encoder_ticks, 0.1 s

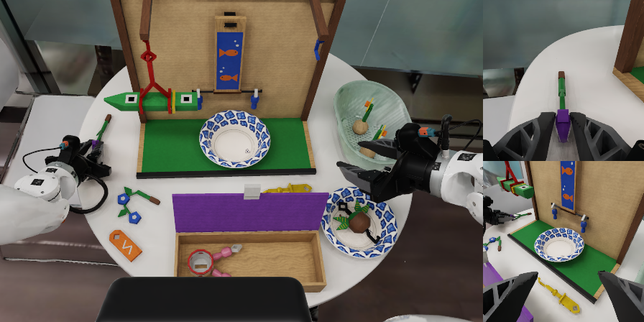R joints -61 20 38 -122 82 -1 22, 388 -267 253, 67 58 -47, 65 -76 0, 55. L joints 26 -39 27 -72 -94 -27 15, 583 275 20, 91 -17 -38, -19 -98 0, 12. Camera 3 -3 847, 53 -8 -84, -6 -100 6
1352,2277,2475,665,2975,2038,2293,55,2340,1606,2350,1229,973,1745,2218,12

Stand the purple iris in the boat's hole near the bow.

1349,2257,2475,657,2939,2012,2266,49,2320,1629,2350,1190,983,1761,2233,0
